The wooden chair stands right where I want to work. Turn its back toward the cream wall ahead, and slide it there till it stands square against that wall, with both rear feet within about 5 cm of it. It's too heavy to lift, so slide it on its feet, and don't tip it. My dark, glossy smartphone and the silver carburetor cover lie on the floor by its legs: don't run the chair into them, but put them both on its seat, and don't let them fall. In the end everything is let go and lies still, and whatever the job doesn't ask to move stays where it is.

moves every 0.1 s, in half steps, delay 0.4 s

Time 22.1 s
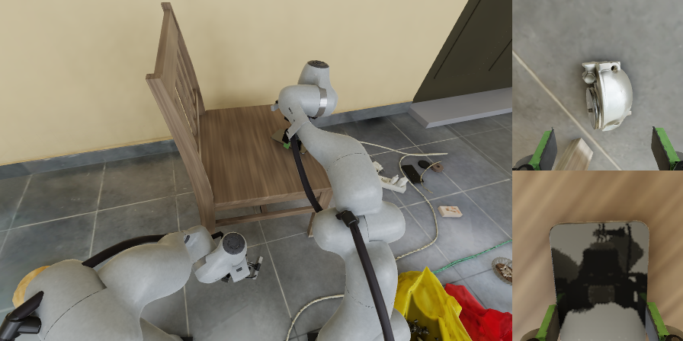C548 R537678449488599507559502580078e565638330 L477766353491598519472515405088e431621278

R501510504 L506552508
R501504504 L508544509
R501504504 L506534510
R501504507 L503526510
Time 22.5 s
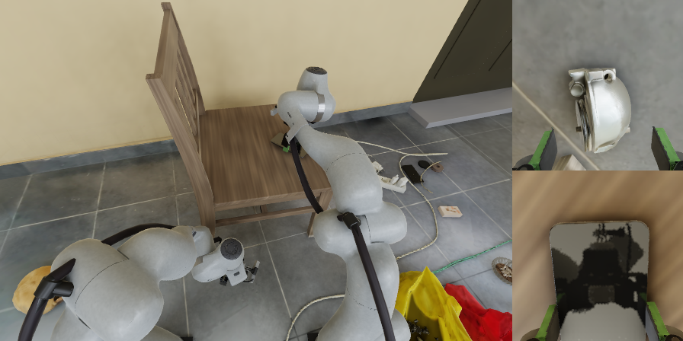C548 R537683448488599506560502580078e565637329 L475777352491598518472514405088e435623290

R501502507504498499514 L501516510
R501502507504498499510 L499508511
R501502507504498499510 L498502510
R501502504502498499507 L498500510
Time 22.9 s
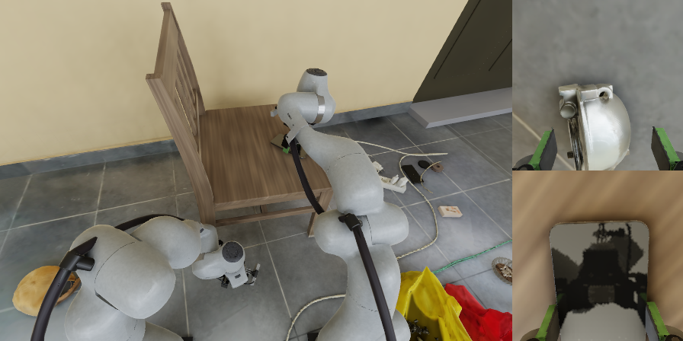C548 R537683448488599506560502580078e565637328 L476783352491598517472514405088e437625298

L499498508
L499498508
L498500507
L498500504
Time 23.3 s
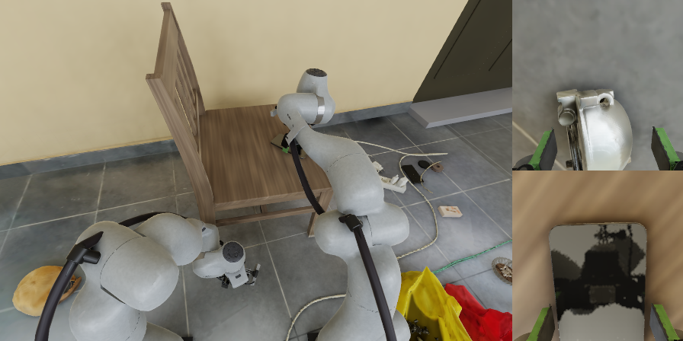C548 R537683449489599508560500580087e565636328 L476784352491598516472513405088e438626300

hold
hold
hold
L503500497
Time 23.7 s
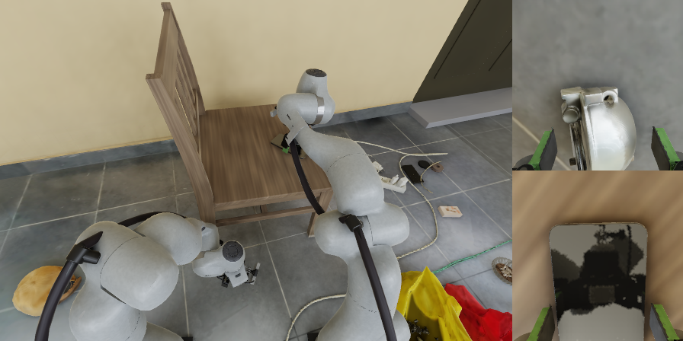C548 R537683449489599508559500581087e565636327 L476784353491598517472514405088e438626300

hold
L502500499500500500460
L500500500500500500460
L500500500500500500460
L500500500500500500460
L500500500500500500460
